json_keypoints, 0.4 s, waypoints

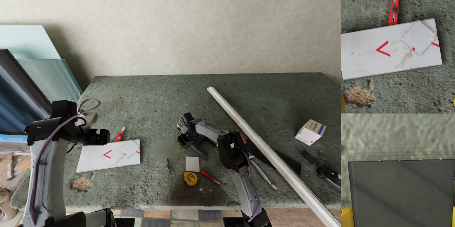R 467 -68 13, 24 17 -96, 58 -81 0, 81. L 274 362 320, 51 3 -86, 1 -100 -3, 94. Camera -85 30 822, 71 1 -71, 0 -100 -1
{"right": {"points": [438.5, -88.8, 127.8, 437.4, -27.7, 12.9, 496.1, -109.3, 12.9]}, "left": {"points": [212.6, 358.2, 423.2, 274.0, 304.5, 318.2, 273.1, 418.9, 321.5]}}

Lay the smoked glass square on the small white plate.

{"right": {"points": [443.9, -85.9, 167.2, 442.1, -28.3, 51.8, 497.5, -104.7, 51.4]}}
